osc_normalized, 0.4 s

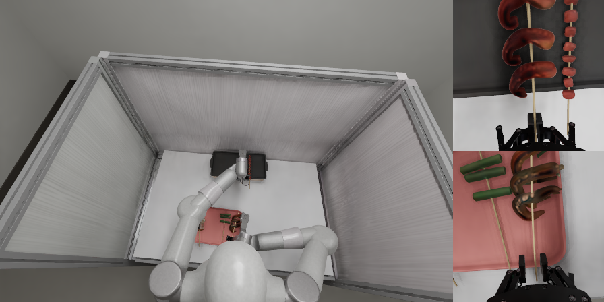R 204 -3 65, 15 17 -97, -18 -96 -19, 20. L 547 -34 103, 12 -7 -99, 3 -100 7, 3. Camera 77 45 1312, 48 2 -88, 8 -100 2

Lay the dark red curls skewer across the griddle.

[-0.011, 0.004, -0.003, -0.002, 0.001, 0.000, 0.42, 0.009, -0.007, -0.004, 0.003, 0.023, -0.001, 1.00]
